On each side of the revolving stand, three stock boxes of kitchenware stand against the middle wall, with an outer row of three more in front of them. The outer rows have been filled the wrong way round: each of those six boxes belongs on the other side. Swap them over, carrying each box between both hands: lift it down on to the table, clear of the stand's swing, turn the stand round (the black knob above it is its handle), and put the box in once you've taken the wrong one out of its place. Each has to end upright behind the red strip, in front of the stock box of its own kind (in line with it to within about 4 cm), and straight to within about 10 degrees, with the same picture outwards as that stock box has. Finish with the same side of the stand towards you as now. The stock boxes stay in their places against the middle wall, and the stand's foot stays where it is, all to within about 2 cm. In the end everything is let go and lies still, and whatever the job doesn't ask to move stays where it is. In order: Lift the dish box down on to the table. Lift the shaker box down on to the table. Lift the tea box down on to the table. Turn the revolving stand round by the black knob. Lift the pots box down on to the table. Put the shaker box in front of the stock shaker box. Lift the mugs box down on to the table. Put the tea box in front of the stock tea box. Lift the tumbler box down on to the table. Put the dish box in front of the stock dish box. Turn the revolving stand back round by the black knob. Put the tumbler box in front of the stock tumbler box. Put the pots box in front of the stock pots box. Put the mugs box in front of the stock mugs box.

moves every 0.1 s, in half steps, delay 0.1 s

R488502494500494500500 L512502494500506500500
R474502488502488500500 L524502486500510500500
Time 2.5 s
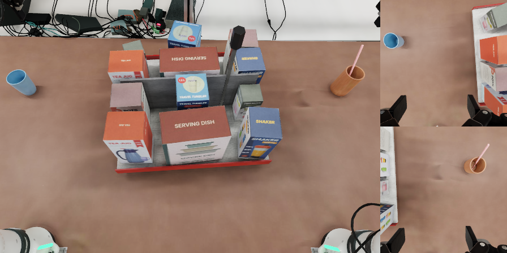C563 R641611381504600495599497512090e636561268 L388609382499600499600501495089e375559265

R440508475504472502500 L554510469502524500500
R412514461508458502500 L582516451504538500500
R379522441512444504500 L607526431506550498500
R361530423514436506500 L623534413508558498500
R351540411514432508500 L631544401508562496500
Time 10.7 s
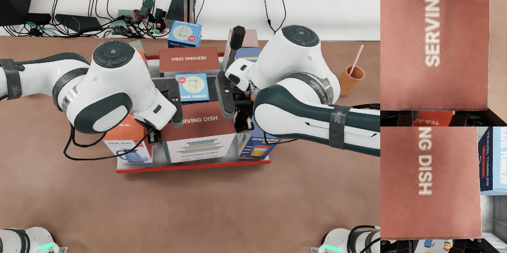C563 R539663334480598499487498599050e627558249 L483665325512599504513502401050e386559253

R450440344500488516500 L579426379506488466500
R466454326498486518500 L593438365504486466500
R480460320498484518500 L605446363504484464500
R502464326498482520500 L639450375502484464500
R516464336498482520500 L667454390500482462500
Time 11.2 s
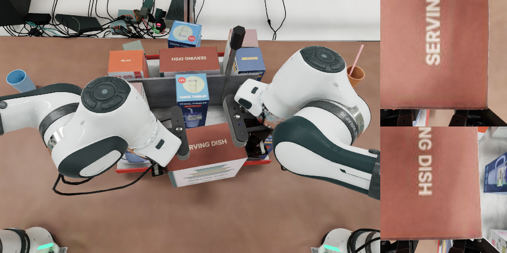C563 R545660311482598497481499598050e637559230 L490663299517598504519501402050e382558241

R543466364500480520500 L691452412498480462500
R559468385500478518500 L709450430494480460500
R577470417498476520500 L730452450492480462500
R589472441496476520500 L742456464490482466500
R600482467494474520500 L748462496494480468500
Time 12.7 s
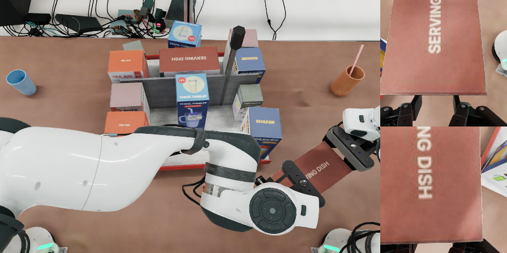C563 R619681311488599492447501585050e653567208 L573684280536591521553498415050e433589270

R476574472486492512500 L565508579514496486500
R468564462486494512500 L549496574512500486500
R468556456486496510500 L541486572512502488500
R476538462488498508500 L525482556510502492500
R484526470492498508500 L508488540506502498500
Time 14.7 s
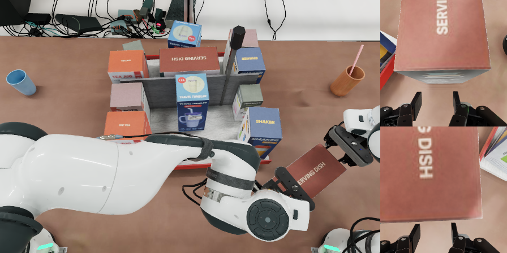C563 R625689316487599492447500584050e650562219 L568691280533592522554501416051e434590270

R498498496 L510502498
R496498496 L510502498
R496498496 L510502498
R496498496 L510502500
R496498498 L510502500
R496498498 L510502500
R496498498 L510502500
R496498498 L510504500
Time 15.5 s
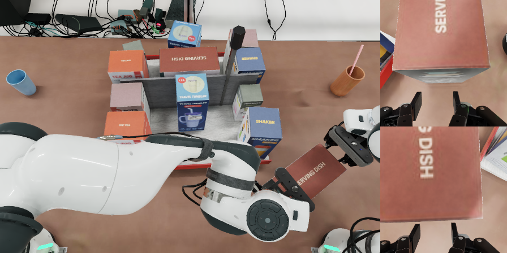C563 R625689316487599491446500584050e650562219 L569691280533592522553501415051e434590270

R496498498 L506504500
R496498498 L504504500
R498498498
hold
hold
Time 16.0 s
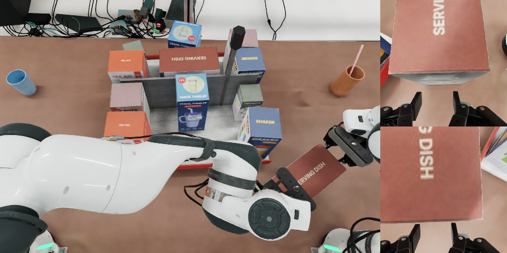C563 R625689316487599491446501584050e650562219 L570691280534592522553500415051e435591270

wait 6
R498482500 L498482500
R498466500 L498466500
R498436500 L498434500
R500410504 L494408500
R494382508502504502500 L488378508498502500500
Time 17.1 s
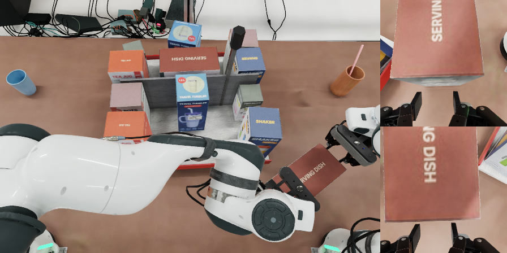C563 R624683315487599490446501584050e651564214 L571686280534591522553501415051e434589270

R490366512502506502500 L480362518496504502500
R466362524498518506500 L465356554494514506500
R440362535496526510500 L453358586492524510500
R404388549492538516500 L441382629490536516500
R381414561490546520500 L436408655488544518500
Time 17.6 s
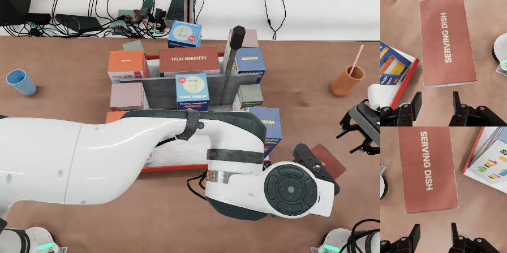C563 R619658318483598493457499590050e653567207 L567660290531593517543502410051e427584273

R367468571488552524486 L434458669488550522500
R363514579486554524486 L438500671486554522500
R367558587486554524472 L448542661486554520504
R371586591488552522485 L461572648486552518500
R389590581490546520479 L477578622486542514505
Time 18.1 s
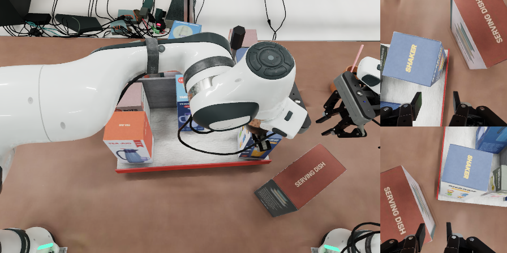C563 R596653327466594499489497599023e651564214 L550656325518598507510505401054e423587284

R409588569492538516492 L489570598488536512500
R440568551492528510493 L503544558492522506500
R464546538494518506500 L510522532496512502500
R480530528496512504500 L514504512
R486518526498508504500 L512496500
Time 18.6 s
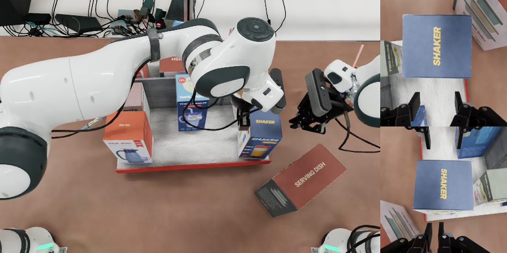C563 R585663333461592501504500600015e647560225 L547666338513599498494499400055e427598292

R488516524500506504500 L510494498
R488516524500506504500 L508496502
R488516524500506504500 L506500504
R490518520 L504500506
R494518514 L504502506
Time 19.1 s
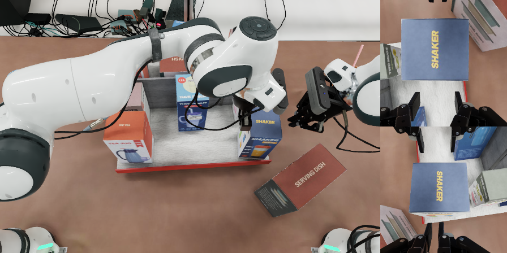C563 R584663335459591503507500600015e646559227 L548665337513599498494499400055e428599292

R496514510 L504504506
R496506506 L502504504
R498498504 L502504504
R498492502
R500492500
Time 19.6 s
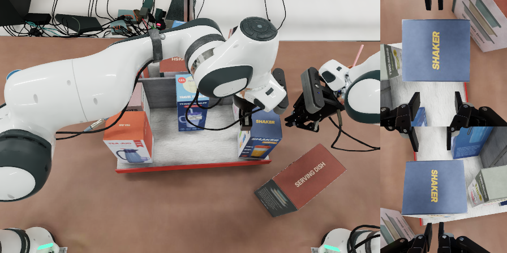C563 R584666337460591502507501600015e645559230 L549666338513599499494499400055e428599292

R502494496
R502498494
R502498494
R502498494
R502498494
R502498494
R502498494
R504516490 L500532500
R506534486 L500564500
R506558486 L500608498
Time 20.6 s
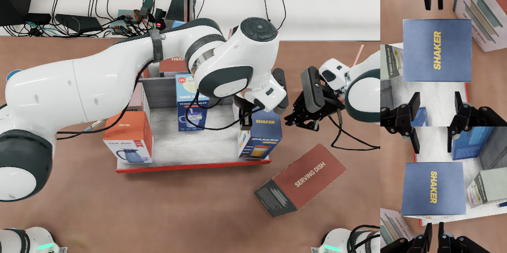C563 R583666336459591502506501600015e645558230 L549668338513599499494500400055e429600292

R506578492 L500640496500502498500
R498578500 L504632494
R492572506 L506610494
R484552510 L512562494
R480532512 L518524496
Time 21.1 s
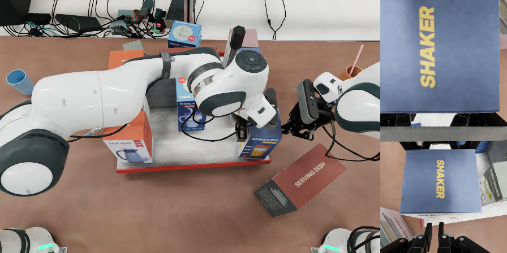C563 R582676334458591502506501600015e644558233 L550690338513599498492499400055e430605295

R484520512 L516500498
R490512514 L514490500
R494508516 L508492502
R498508516 L502496502
R498508516
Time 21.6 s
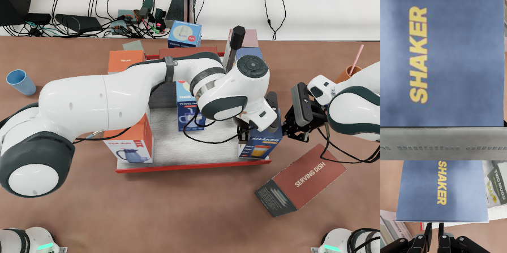C563 R581678333458591502506501600015e643558235 L552691337514599499491500400055e432607294

R498508516
R496508514
R496508510
R496506506
R496502504
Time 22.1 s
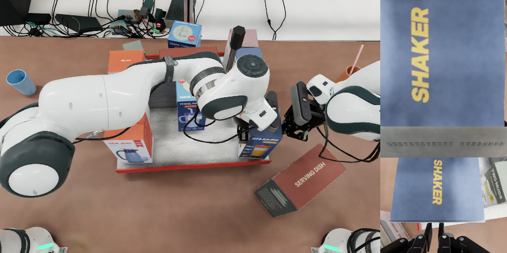C563 R581679335459591503507500600015e642557237 L552690337514599499492500400055e432607294

hold
R496498498
R498498498
hold
hold
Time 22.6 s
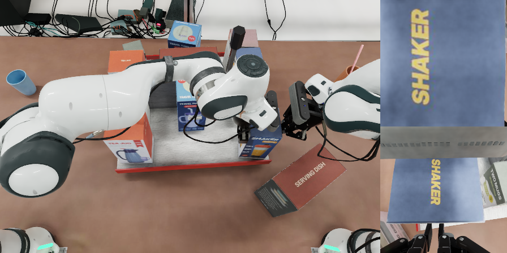C563 R580679336459591503507500600015e642557238 L552690337514599499493500400055e432607294

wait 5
R490494496498500502500 L514498496498500496500
R480490494 L526494492498500492500
R470488494498498504500 L538490488498500488500
R462484492 L550488484498500486500
R464480492 L552484483498500484500
R464474492 L552478483498500484500
R464458492500498504500 L552462483498500484500
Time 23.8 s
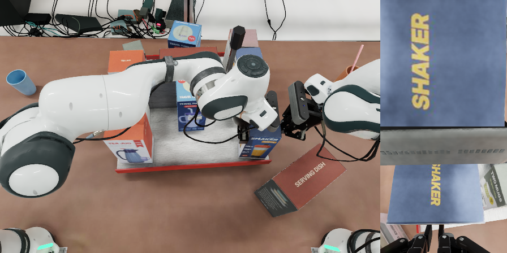C563 R580678336459591503507500600015e642557238 L552690337514599499493500400055e432607294

R466442494 L554446481498500484500
R464426490 L546430476496500484500
R466412486 L538418468496500484500
R460402478 L534408460496500484500
R454396470 L528402454496498482500
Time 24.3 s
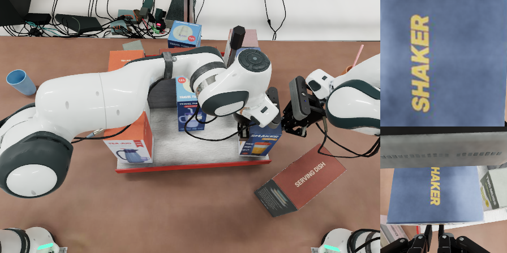C563 R579673337458591502507501600015e643558235 L551684338513599499494500400055e431605294

R446406457500494504500 L515410444496498484500
R437418445500494504500 L505418436496496484500
R429436439502492504500 L493436424496496484500
R423450437504492504500 L485448420496494484500
R417464433504490504500 L475462414498492484500
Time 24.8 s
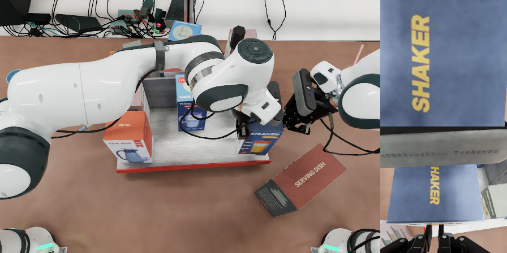C563 R573662332456590502505500600015e646559229 L546674333512599501496501400055e425595292

R411472427502490504500 L469470408496492482500
R401476423502490504500 L461474400498490482500
R395478421502490506500 L453472396498490484500
R381478421500490506500 L443470393500488484500
R371478421500488506500 L437468391500488484500
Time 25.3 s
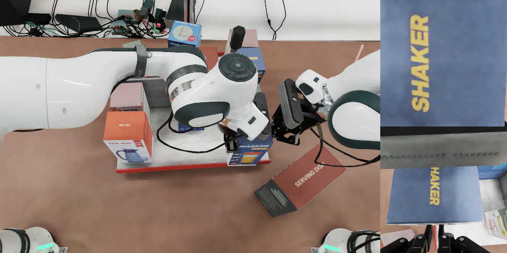C563 R561662322457590498497501600015e646559226 L534673321511599501503501400055e413580285

R359478417502488508500 L429466387502486482500
R351478413502488508500 L423464387504484482500
R341478408502486510500 L415464385508484482500
R333480404502484510500 L409464385510486482500
R325482400500484510500 L405468383510484482500
